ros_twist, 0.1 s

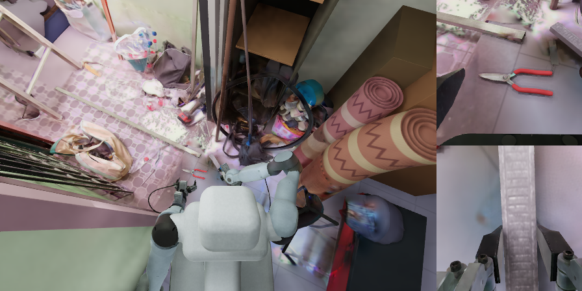R 343 -26 109, 23 15 -96, 52 -85 -1, 32. L 288 216 280, 78 -11 -61, -12 -99 2, 101. Camera 13 31 1643, 35 -1 -94, -1 -100 1

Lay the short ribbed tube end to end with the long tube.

right_twist: {linear: {x: 0.093, y: -0.012, z: -0.003}, angular: {x: -0.06, y: 0.01, z: 0.71}}
right_gripper: {position: 0.000}
left_twist: {linear: {x: 0.000, y: 0.000, z: 0.000}, angular: {x: 0.00, y: 0.00, z: 0.00}}
left_gripper: {position: 0.101}
